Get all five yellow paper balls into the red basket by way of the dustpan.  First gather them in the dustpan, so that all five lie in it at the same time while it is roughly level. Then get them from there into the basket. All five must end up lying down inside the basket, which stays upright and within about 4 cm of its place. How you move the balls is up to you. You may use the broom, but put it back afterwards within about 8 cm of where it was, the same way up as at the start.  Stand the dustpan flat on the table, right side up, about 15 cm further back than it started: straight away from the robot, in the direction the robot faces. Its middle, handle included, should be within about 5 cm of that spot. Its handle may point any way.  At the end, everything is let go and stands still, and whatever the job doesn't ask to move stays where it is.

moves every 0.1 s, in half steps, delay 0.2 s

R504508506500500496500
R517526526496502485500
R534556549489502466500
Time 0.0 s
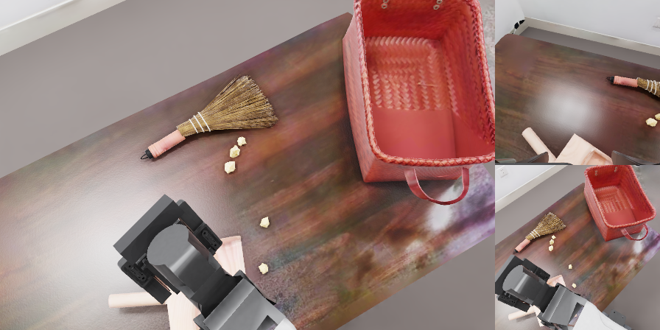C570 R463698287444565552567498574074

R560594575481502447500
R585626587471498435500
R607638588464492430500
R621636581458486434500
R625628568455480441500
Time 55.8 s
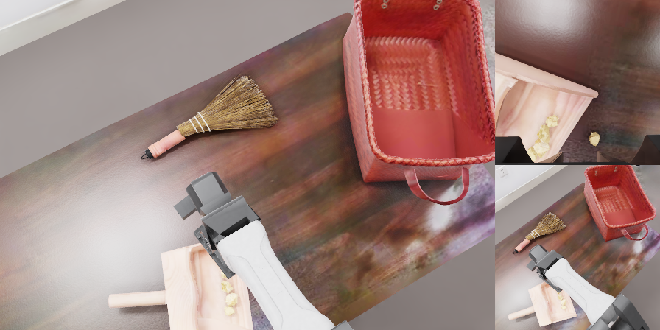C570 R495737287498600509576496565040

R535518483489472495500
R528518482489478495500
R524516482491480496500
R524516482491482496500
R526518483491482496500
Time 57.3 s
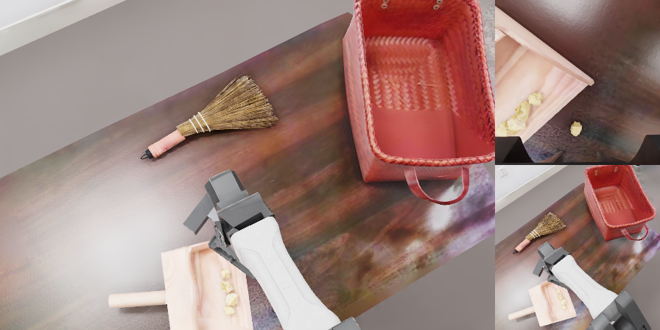C570 R504739287501600502557498582040

hold
hold
hold
R501524498
R502550496
R502560496
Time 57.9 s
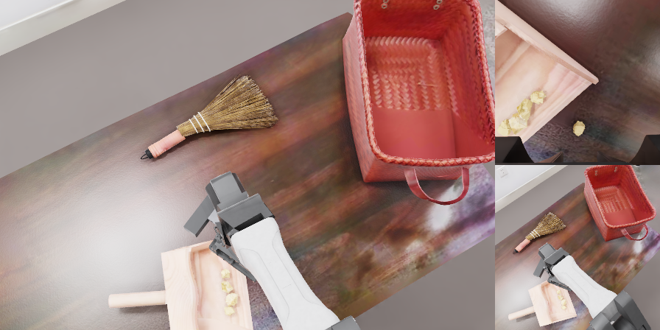C570 R504740286501600501557499582040

R501556498
R499538502
R498526504
R498514504
R497508507
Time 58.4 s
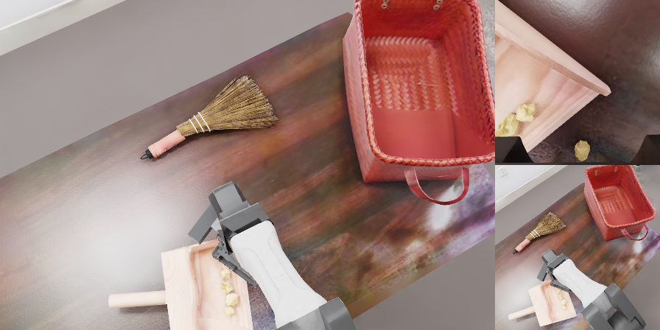C570 R505751285501600499557500582040

R497504507504500500495
R497502507504500500495
R497500507504500500495
R497500507504500500495
R497498507504500500495
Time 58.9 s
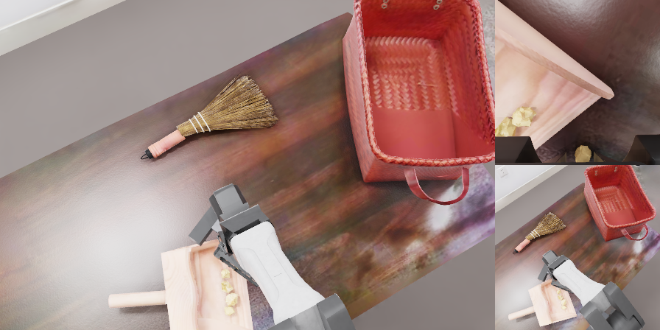C570 R505753284501600499557500582033

R497498505503500499495
R498498504502500501495
R498498504502500501495
R496452503502500501495
R498406504502500501495
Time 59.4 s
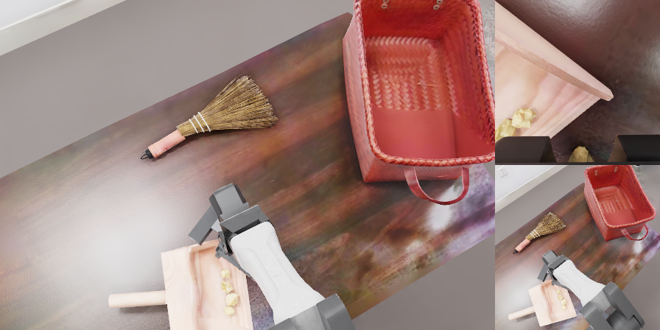C570 R505753285501600499557500582019

R491412514507500503495
R483438532518500509495
R488466521513500506495
R495478511507500503508
R495478511505500503500
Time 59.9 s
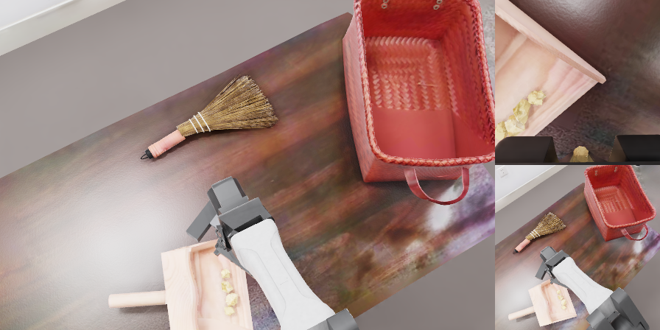C570 R505744284502600498557501582015

R495478511505500503500
R494480513507500503500
R496486509507500503500
R498490504
R499496502
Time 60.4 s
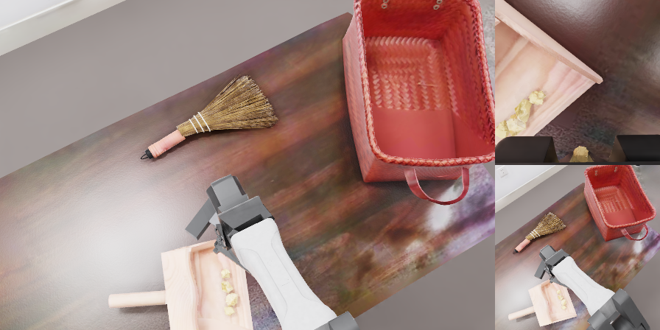C570 R505742285501600500557500582015

hold
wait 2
R484500506506512505500
R469498510514524513500
R457496511518534517500
R452498504519540520500
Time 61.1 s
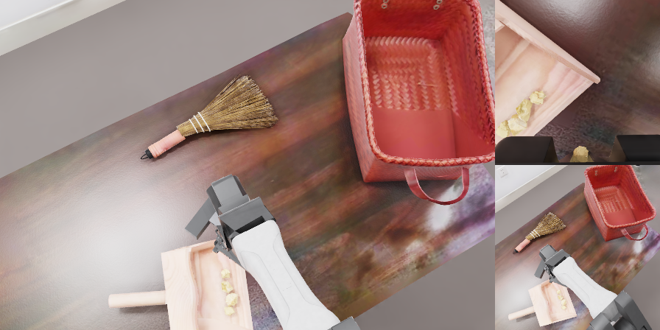C570 R504741286499600503559498581015

R452506495515542520500
R456514486510544520500
R458524482508544519500
R460528481510544520500
R458540480506536516500
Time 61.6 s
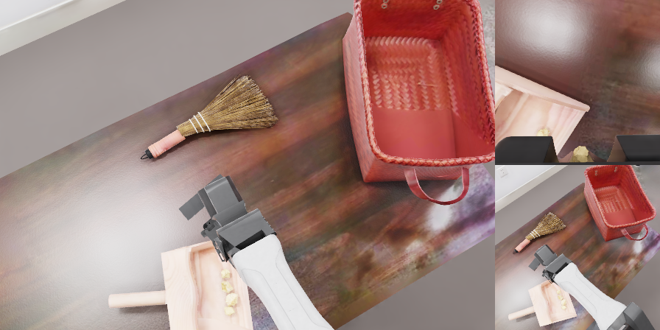C570 R494738292488596523576494565015

R461552479502532510500
R467568480496522503500
R480580477493516497500
R499574475488510492500
R511560472487506490500
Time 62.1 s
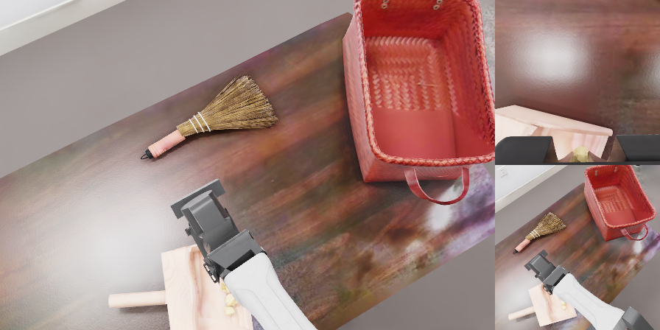C570 R482742293479591536586499551015

R515540478489504490500
R511536481491504491500
R511536481491502491514
R511534481491502491509
R510528483494502495500
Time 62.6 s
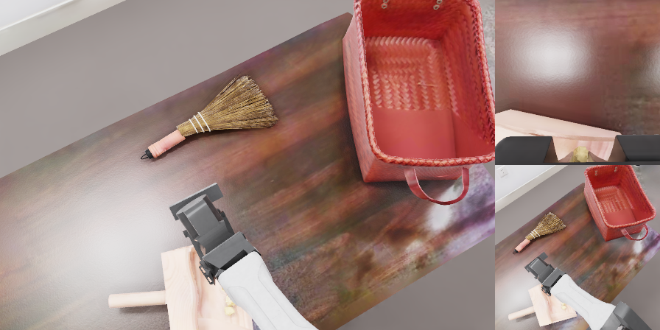C570 R482747292482592535588500548018

R508518488
R504508495
hold
hold
hold
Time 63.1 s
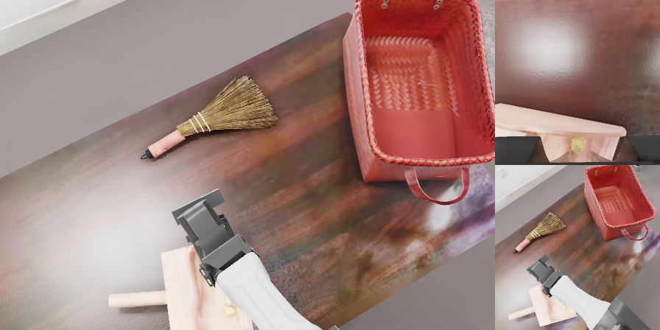C570 R483750290485594532588499547024

R500478500
R500452500
R505428504500500500517
R500404524510500507517
R494414532515500511507
R492438527515498511500
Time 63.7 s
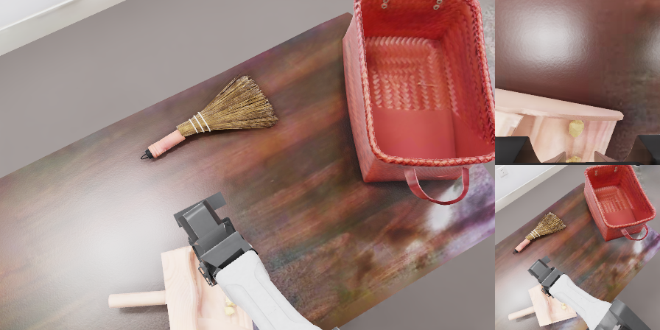C570 R486748286489596526588497547038

R495460520510498507500
R499468517506498505500
R499468517506498505500
R498468519508498506500
R494470517508498506500
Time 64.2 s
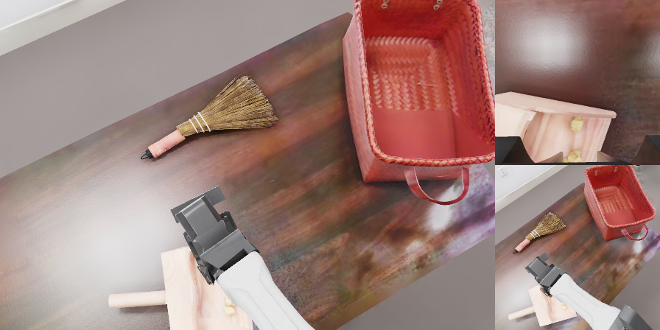C570 R485742288487595529588498547040

R496478509505498504500
R498490504
hold
hold
hold
